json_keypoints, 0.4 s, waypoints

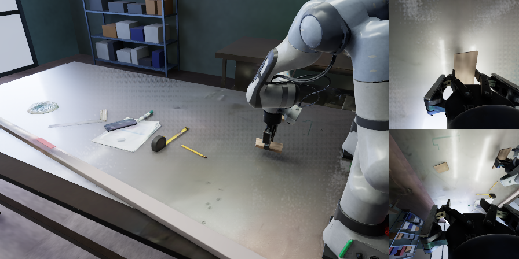R 353 -344 407, 47 1 -88, 1 100 2, 88. L 352 -41 68, -1 1 -100, -3 100 1, 60. Camera 119 1011 728, 43 -75 -49, -87 -50 0
{"right": {"points": [296.5, -345.2, 512.5, 352.7, -398.2, 406.0, 354.2, -290.2, 407.8]}, "left": {"points": [354.1, -43.1, 187.6, 351.4, -1.5, 68.2, 353.4, -81.4, 67.0]}}

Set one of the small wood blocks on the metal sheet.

{"left": {"points": [362.6, 122.1, 191.7, 362.4, 142.7, 71.8, 363.8, 102.9, 71.6]}}
